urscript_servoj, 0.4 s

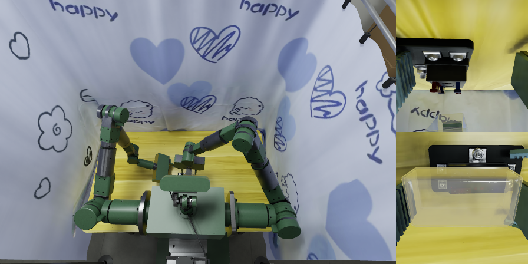R joints -117 -118 158 -107 -18 -37 86, 270 20 79, -6 6 -100, 4 100 6, 66. L joints -34 98 -107 130 -114 46 11, 280 86 22, 0 -80 -60, 100 0 0, 66. Camera -158 -47 1252, 50 2 -86, 3 -100 -1
servoj([-2.0468, -2.0583, 2.7510, -1.8662, -0.3127, -0.6494, 1.5018]) # right
rq_move(60) # right
servoj([-0.5992, 1.7063, -1.8726, 2.2767, -1.9888, 0.7942, 0.1964]) # left
rq_move(59) # left

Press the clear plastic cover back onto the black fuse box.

servoj([-2.0697, -2.0613, 2.7523, -1.8548, -0.3375, -0.6493, 1.5199]) # right
rq_move(95) # right
rq_move(58) # left
